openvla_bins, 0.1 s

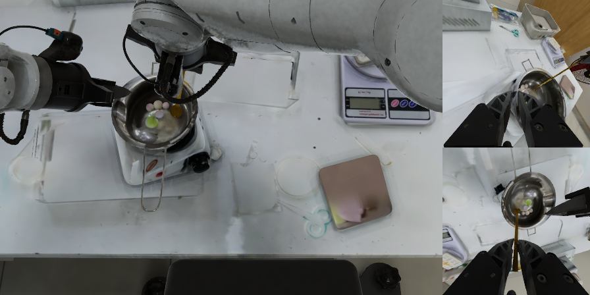R -54 -127 873, -4 16 99, -96 -27 1, 10. L -159 -87 949, 62 0 78, 76 24 -60, 9. Camera 943, -6 -41 -91

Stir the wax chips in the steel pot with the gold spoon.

127 134 125 128 128 128 0 128 128 128 128 128 128 0
